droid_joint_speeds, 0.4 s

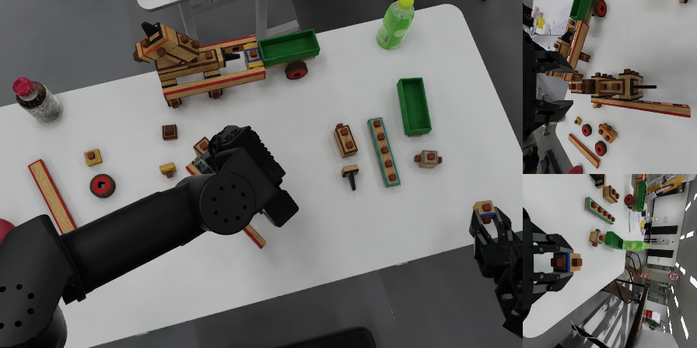R joints 10 -71 64 -93 -54 -45 -44, 313 -443 64, 91 -18 -37, -14 -98 13, 31. L joints -84 22 -106 -92 -33 19 -79, 535 59 203, 43 24 -87, -49 87 0, 49. Camera 239 46 1045, 27 -7 -96, -25 -97 0

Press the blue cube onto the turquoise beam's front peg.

[-0.26, -0.36, -0.02, -0.46, -0.06, 0.89, 0.21, 1.00, 0.00, 0.00, 0.00, 0.00, 0.00, 0.00, 0.00, 0.54]
